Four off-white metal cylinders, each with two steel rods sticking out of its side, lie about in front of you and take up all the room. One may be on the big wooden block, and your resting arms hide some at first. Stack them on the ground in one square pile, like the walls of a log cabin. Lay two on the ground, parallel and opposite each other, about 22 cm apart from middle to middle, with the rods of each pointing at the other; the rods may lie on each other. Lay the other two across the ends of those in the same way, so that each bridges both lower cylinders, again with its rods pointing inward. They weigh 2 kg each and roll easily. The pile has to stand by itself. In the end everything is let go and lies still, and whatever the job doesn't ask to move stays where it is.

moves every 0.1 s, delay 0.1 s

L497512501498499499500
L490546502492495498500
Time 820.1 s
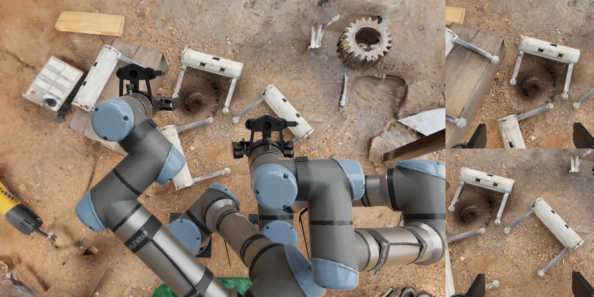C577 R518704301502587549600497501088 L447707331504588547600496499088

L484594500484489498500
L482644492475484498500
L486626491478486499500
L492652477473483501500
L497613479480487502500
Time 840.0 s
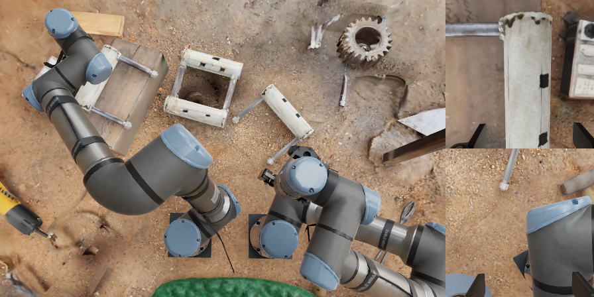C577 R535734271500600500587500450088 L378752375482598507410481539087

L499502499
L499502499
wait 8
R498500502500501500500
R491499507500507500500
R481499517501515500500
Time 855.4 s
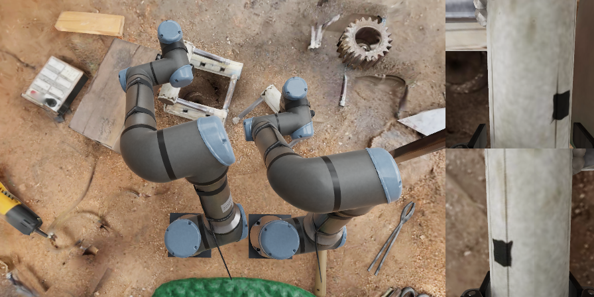C577 R557810355509599507422511438071 L445793392490599504405489528087

R500482503501500500460 L501488498
R500480503 L502482498
R500479502 L502477498
R500478502 L503476498
R500478502 L503475498
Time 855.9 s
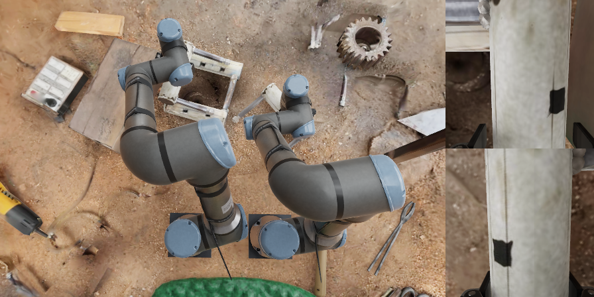C577 R557806355509599507422511438071 L445790391490599504405489528087

R500479502 L503476498
R500479503 L503476498
R500479503 L503476498
R500479503 L503475499
R500478502 L503475499
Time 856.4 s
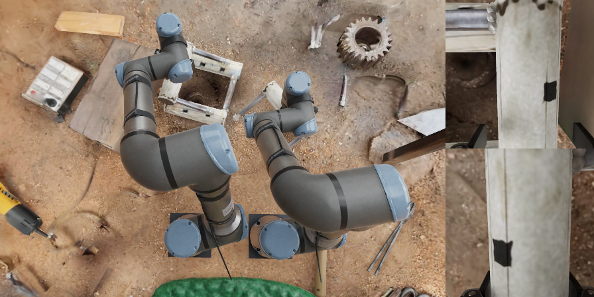C577 R557800355509599507422511438071 L446783391490599504405489528087

R500478502 L502474499
R500477502 L502474498
R500479502 L502476498
R500483502 L502482498
R500488502 L502488498
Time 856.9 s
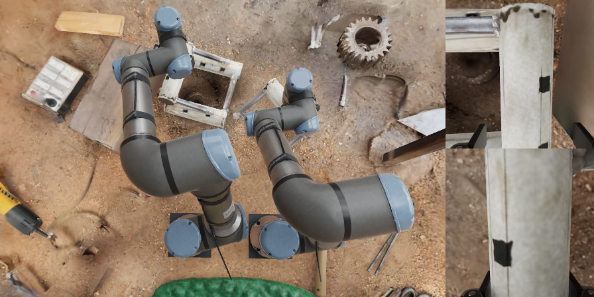C577 R557795355509599507422511438071 L446776391490599504405489528087

R500492503 L501493499
R500495503 L501496499
R500496503 L500497499
R500497502
R500497502
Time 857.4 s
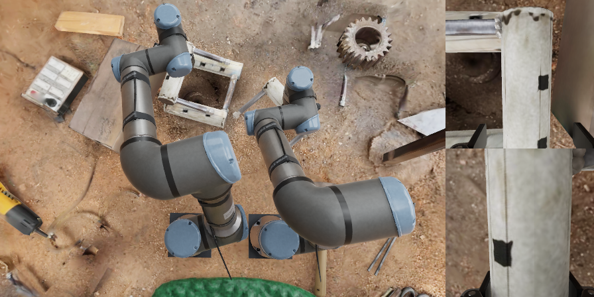C577 R557793355509599507422511438071 L447774391490599504405489528087

R500497502
R500498502
R500498502
R500498501
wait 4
L489494502499498498500
L465478505498493494500
L442462506497488490500
L436458505497487489500
